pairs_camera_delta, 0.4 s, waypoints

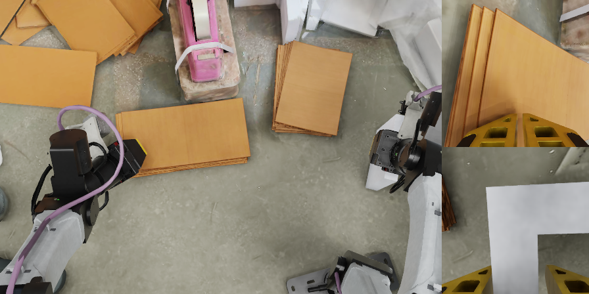R 310 7 880, 9 -9 99, 97 25 -6, 35. L -161 4 939, 44 -41 80, 72 -38 -59, 4. Camera 953, 0 -23 -97

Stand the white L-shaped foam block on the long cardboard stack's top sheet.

R: position x=-2 y=-2 z=-1 rotation rx=+0.1 ry=-0.1 rz=+0.0 grip=-24 | L: position x=+2 y=+8 z=+6 rotation rx=-2.3 ry=-0.6 rz=+0.4 grip=-1
